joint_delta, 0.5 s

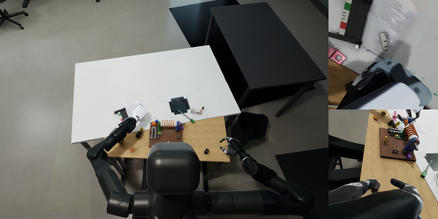R joints -5 -92 38 -34 32 0 -26, 331 -315 184, 21 79 -57, 97 -7 25, 23, tips -22 107 164, -24 151 180, -27 98 112, -47 103 114, -64 103 107. L joints -57 42 -54 12 64 -4 -21, 595 192 87, 20 9 -97, 66 -74 7, 21, tips 47 112 157, 49 158 162, 42 111 103, 62 113 95, 77 117 89. Camera -90 27 1272, 52 -1 -85, -1 -100 0

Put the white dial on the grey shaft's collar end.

R577412505478470455426506t500500500i500499500m500500500 L478464510628461474518507t500500500i500499500
